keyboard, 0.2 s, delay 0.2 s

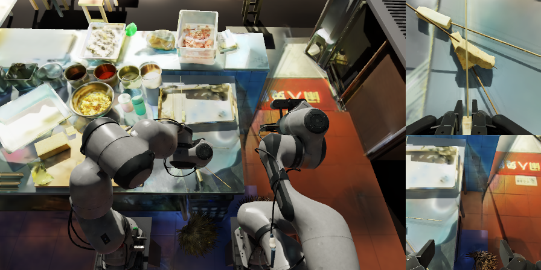R 321 858 536, 0 88 48, 100 -3 4, 89. L -8 1209 522, -10 96 26, 94 0 35, 17. Camera 1255, 2 86 50, 100 -3 0

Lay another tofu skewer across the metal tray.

L> f1 x1
